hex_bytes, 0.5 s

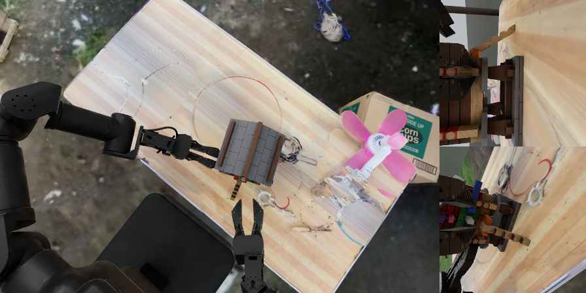R 83 824 -32, 6 63 77, -99 14 -5, 34. L 6 887 108, 92 25 -30, 31 0 95, 12. Camera 985, 0 98 18, 100 0 0

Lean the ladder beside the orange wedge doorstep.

65366471E72183B674ADA800800800800800800FFF
